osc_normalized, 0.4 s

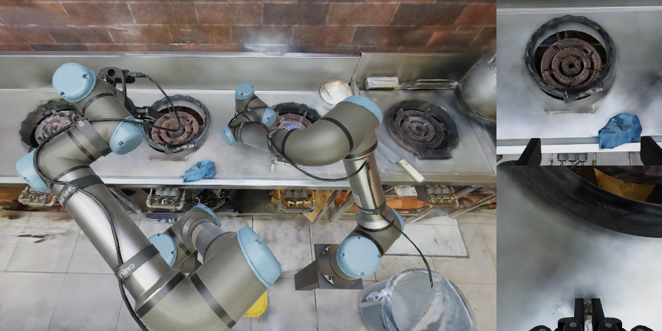R 588 58 17, -1 0 -100, -87 -49 1, 10. L 374 376 416, 45 0 -89, -1 -100 0, 88. Camera -144 24 1051, 48 1 -87, 1 -100 0

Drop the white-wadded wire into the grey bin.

[0.001, -0.002, 0.311, 0.000, 0.000, 0.000, 1.00, 0.000, 0.000, 0.000, 0.000, 0.000, 0.000, -1.00]
